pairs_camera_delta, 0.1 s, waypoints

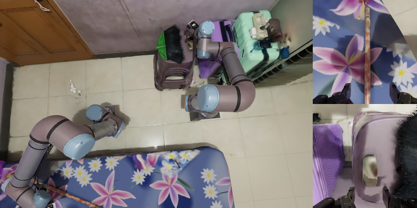R 267 -469 1247, -4 -18 98, -100 8 -2, 51. L -667 586 1049, -19 12 97, 34 -92 18, 70. Camera 1824, 0 -20 -98

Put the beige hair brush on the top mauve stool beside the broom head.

R: position x=+4 y=-5 z=-43 rotation rx=+0.2 ry=+0.0 rz=-0.1 grip=-1 | L: position x=+0 y=+0 z=-1 rotation rx=-0.3 ry=+0.1 rz=+0.0 grip=+1
